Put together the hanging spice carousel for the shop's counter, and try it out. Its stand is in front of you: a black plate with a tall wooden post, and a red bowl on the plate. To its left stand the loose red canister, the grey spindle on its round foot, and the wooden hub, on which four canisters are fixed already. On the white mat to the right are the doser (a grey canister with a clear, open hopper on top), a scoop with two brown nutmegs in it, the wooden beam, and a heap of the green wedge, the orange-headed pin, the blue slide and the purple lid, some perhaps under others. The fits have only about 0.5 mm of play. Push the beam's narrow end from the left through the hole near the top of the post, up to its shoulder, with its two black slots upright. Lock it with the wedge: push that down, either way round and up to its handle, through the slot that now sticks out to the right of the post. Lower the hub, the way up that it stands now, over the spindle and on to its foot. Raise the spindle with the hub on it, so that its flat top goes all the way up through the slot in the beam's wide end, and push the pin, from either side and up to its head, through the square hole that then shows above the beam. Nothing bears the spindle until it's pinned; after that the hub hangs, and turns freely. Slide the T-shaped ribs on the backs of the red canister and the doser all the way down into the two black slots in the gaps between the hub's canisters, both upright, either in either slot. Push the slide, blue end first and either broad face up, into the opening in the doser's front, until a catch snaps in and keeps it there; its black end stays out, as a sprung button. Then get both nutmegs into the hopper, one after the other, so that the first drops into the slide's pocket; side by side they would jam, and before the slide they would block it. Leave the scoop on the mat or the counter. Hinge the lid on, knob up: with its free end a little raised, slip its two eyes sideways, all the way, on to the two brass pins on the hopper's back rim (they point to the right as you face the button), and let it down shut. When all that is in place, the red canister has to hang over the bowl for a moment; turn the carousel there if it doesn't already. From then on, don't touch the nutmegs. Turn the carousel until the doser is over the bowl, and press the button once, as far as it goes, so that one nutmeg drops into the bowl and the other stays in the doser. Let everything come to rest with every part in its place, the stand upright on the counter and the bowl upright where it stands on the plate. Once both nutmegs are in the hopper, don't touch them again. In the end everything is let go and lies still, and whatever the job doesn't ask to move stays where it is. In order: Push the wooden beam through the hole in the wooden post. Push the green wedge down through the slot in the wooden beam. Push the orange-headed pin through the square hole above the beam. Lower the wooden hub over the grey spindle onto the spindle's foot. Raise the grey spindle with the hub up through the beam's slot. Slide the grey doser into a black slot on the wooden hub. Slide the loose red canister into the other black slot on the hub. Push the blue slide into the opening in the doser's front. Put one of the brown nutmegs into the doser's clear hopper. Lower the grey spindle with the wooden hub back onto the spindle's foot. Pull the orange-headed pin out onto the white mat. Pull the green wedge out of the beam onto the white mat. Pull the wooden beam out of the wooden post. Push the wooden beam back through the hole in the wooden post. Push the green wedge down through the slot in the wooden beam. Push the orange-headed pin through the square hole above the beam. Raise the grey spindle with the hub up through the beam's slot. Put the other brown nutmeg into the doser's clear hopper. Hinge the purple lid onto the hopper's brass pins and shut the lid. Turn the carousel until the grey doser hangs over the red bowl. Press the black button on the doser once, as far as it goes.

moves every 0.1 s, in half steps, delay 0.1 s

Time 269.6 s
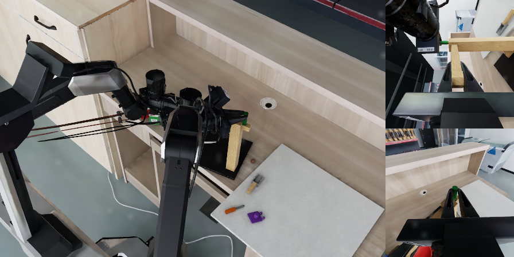C549 R537701436594515531531501405011 L512713447594499465500600500018

R500518498
R500516498
R500514500
R500512500
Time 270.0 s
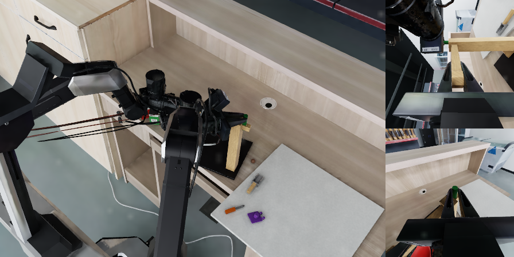C549 R537703436594515531531501405011 L512713447594499465500600500018

R500508500
R500504498
R500504498
R500504500
R500504500
hold
R500502500498498500517 L500500502500500500523
R500502500498498500517 L500500500500500502523
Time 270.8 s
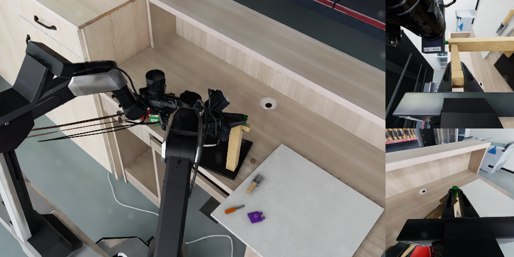C549 R536704436594515532532501405014 L512713447594499465500600500021

R501502498500500500514 L500498502500500500518
L500498506
L500498508
L500498506
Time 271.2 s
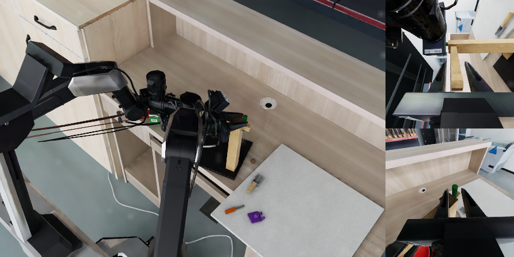C549 R537705436594516532532500405027 L512713446593500464500600499039

L499498504
R487494497498500509500 L473498515
R474490494494500518500 L445500526
R466478494495498520500 L426502535
R469472500497496513500 L447500526
R469476493499498513500 L452500531491496506500
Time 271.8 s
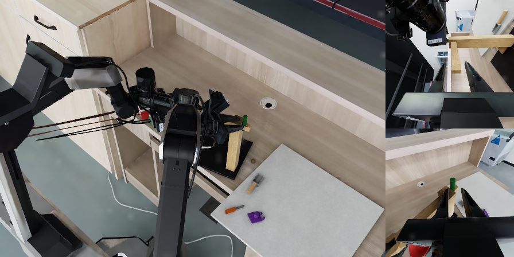C549 R532706434591528530532499405027 L502713451594500465500600500039

R465484484498500517500 L448496540484496510500
R458486482494496518500 L440496550480494511500
R460490471497496513500 L441494560478490512500
R462498456500496508500 L442496558476490512500
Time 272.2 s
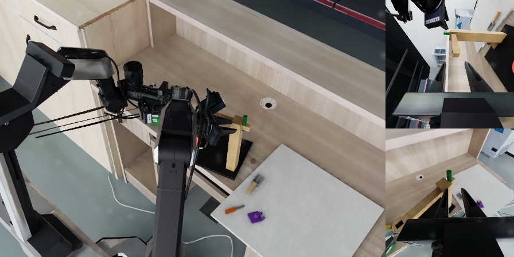C549 R527706429588538529531500405027 L493712458595502468495600492039

R464510447498496507500 L448496554476492512500
R467524444498496507500 L450498554474490513500
R472530445498498507500 L450500556472488513500
R479528456 L459502543478492512500
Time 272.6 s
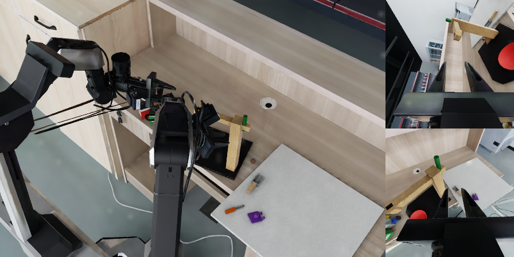C549 R522711417586543528531500405027 L482712470596505474488595473039

R485536465497496505500 L464506538478492512500
R487548464500496506500 L466510535472490513500
R491546465 L470512530476490510500
R496552468495498505500 L472514530476490510500
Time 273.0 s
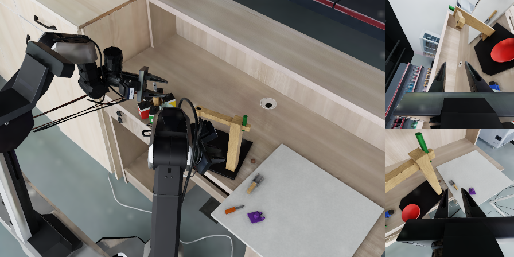C549 R520718410584546529533500406027 L476713477597508479484590459039

R499562469496498507500 L471518532470488512500
R500550473 L476516527478490510500
R501556471495500503500 L474518529476488510500
R501564471497500505500 L471522532468486512500
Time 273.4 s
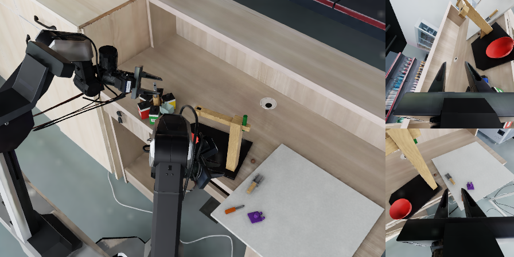C549 R519727406582549530534501406027 L472716482598511484481581444039

R502550475 L478518526477490508500
R501552473493500504500 L476518527477488508500
R502556475497498505500 L473522532468486510500
R502568467495498505500 L465528540464482511500
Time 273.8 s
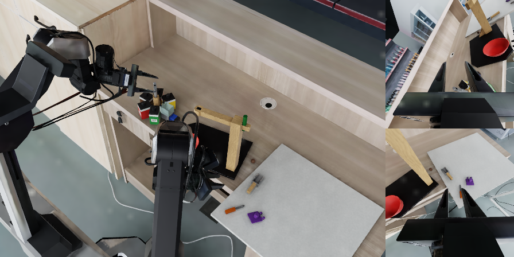C549 R520737402580552530534501406027 L468718487598514489482569430039

R503572462493500506500 L463528542464482511500
R500566467493500506500 L465528540464482511500
R500560469495498503500 L465526540463482509500
R501554471495498503500 L468528537463480507500
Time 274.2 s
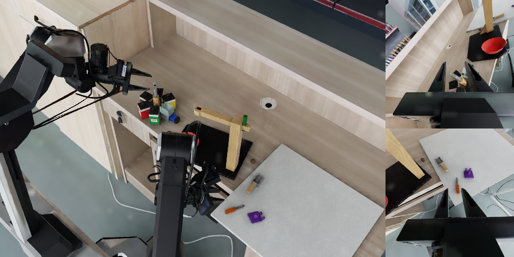C549 R520748397578555530534501406027 L461723495598519497487549414039

R501554471493500504500 L471530534465480507500
R501536481 L480536526465480507500
R500520490 L487538522465480507500
R499508496 L497542511466482504500
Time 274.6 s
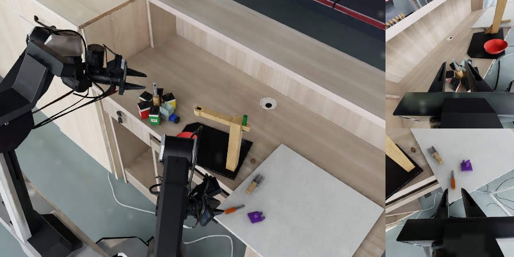C549 R520755393578557528534499406027 L457729501597523505498527404039

R500504498 L501540504470486503500
L504534499478490503500
L506524499482490502491
R498502500 L507520496484492502491
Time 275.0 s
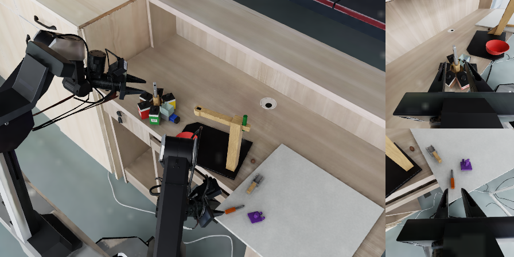C549 R520755392578557528534499406027 L457735502596527509506513401038

L507518494486494501494
R500502500 L505516495488494501500
L507516494487494499500
L505514497490496500500
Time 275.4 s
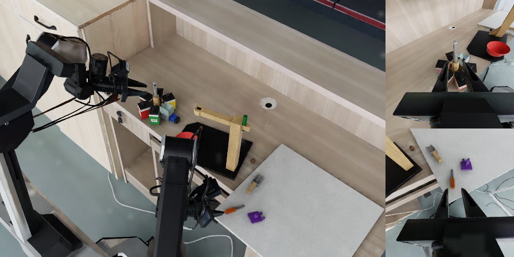C549 R520755392577557528534499406027 L458738502595529512511505401030

R500502500 L505512497492498500500
L505506497492498500500
L503506497494498500500
L503504497
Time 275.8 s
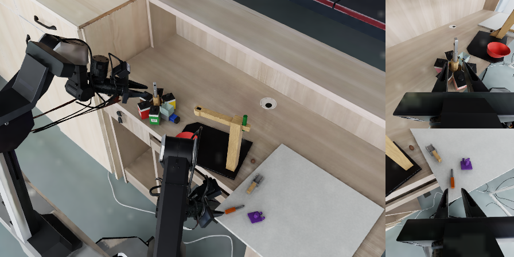C549 R520756392577557528535499406027 L458740502595529512512502401030

L501502498
hold
hold
hold
